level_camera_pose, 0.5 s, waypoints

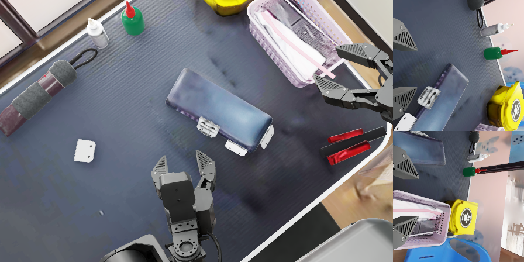R 236 781 268, -61 59 53, 64 -3 76, 61. L -28 881 113, -12 71 69, 99 1 17, 59. Camera 960, 0 98 19, 100 0 0
R559695317439559553564497576061 L493720278488571569599501517059

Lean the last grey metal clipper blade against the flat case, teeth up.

R559695317439559553564497576062 L471718280473590535578499562060
